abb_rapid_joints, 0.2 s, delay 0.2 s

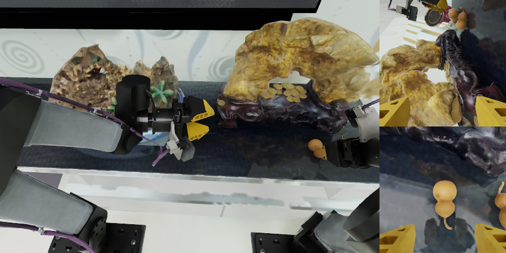R joints -49 69 38 -40 -35 -57, 228 -344 86, 61 19 -77, 27 -96 -2, 50. L joints -21 83 25 38 58 106, 252 -12 142, 17 -97 -18, -6 18 -98, 53. Camera -84 -4 546, 62 6 -78, 7 -100 -3
T_ROB_R: MoveAbsJ [-48.6,69.5,38.1,-39.7,-35.3,-57.4], vmax, fine, tool0;
T_ROB_R: g_MoveTo 49.8;
T_ROB_L: MoveAbsJ [-20.5,83.0,24.8,37.9,57.8,106.2], vmax, fine, tool0;
T_ROB_L: g_MoveTo 53.5;

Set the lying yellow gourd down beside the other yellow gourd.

Stop;
